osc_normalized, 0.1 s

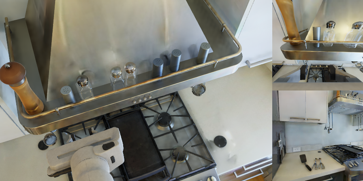R 352 44 822, 87 1 -49, 2 -100 1, 42. Camera -1 -2 1566, 50 -17 -85, -33 -94 -1

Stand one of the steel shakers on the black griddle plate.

[-0.001, 0.006, 0.107, 0.002, -0.029, 0.003, -0.08]
